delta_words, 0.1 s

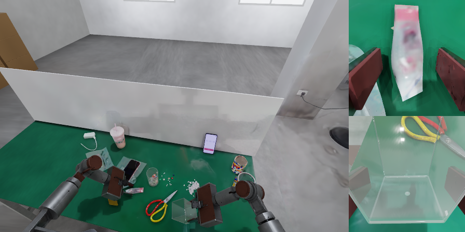R 73 847 287, -63 78 0, 0 -1 100, 70. L -249 930 428, 59 81 4, 7 0 -100, 50. Base. Camera 950, 0 66 75, 100 0 0

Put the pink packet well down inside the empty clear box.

R right 0 close 41 L down 1 close 43 B500500500
